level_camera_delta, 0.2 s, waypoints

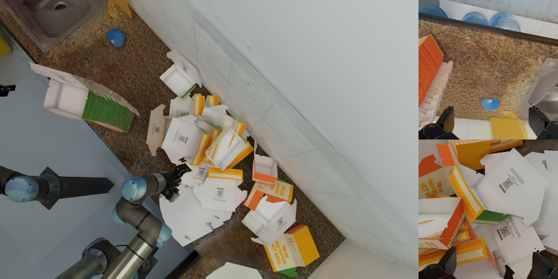R -113 1205 16, 48 87 14, -59 44 -68, 88. L -808 1057 391, 30 86 40, -79 -1 61, 88. Camera 1495, 0 99 14, 100 0 0

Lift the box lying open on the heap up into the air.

R465530542483472486500
